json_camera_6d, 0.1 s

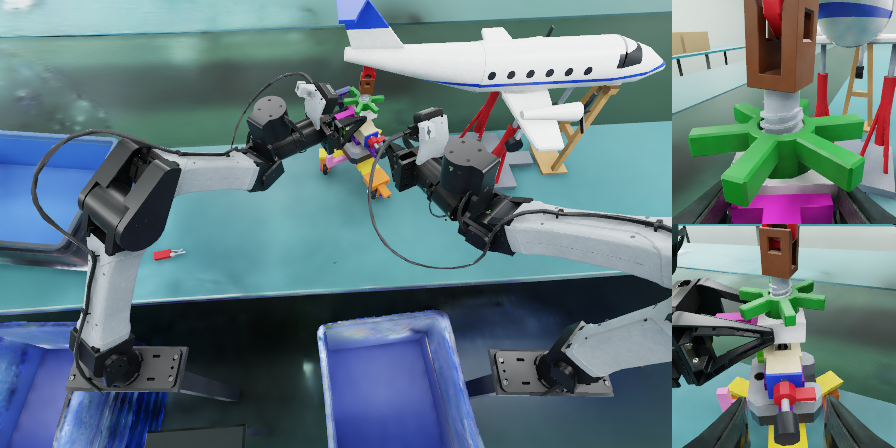R 114 -153 654, -45 -67 59, 89 -38 25, 39. L 37 -230 720, 88 -44 19, 48 77 -42, 48. Camera 714, -1 -49 -87
{"right": {"position": [0.114, -0.153, 0.654], "rotation": [-0.058, -0.637, -0.769, 0.891, -0.380, 0.248], "gripper": 0.039}, "left": {"position": [0.037, -0.230, 0.720], "rotation": [-0.039, -0.455, -0.890, 0.476, 0.775, -0.416], "gripper": 0.048}}

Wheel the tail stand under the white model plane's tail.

{"right": {"position": [0.114, -0.155, 0.646], "rotation": [-0.052, -0.626, -0.778, 0.892, -0.379, 0.245], "gripper": 0.039}, "left": {"position": [0.037, -0.233, 0.715], "rotation": [-0.044, -0.444, -0.895, 0.474, 0.779, -0.410], "gripper": 0.038}}
